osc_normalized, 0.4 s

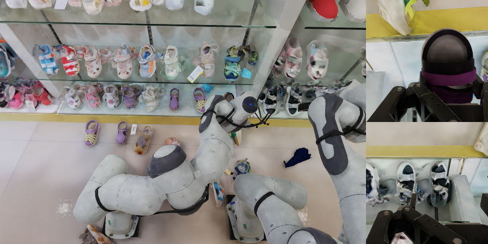R 332 -524 415, 48 0 -88, 0 100 0, 88. L 490 -231 194, 55 4 -83, 2 100 7, 62. Camera -192 9 1108, 54 1 -84, 3 -100 0

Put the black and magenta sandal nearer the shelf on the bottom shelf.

[0.000, 0.000, 0.000, 0.000, 0.000, 0.000, -1.00, 0.092, 0.001, -0.116, -0.004, -0.059, -0.001, 0.49]
